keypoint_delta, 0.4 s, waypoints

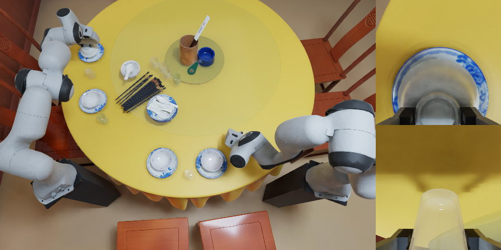R 298 1197 437, 35 67 66, -88 0 47, 49. L -648 1177 1038, 0 99 11, 100 0 -2, 43. Camera 1264, -1 92 39, 100 1 0

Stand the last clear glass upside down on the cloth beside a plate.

R499503500493498506512498497 L500500500487500500513500500
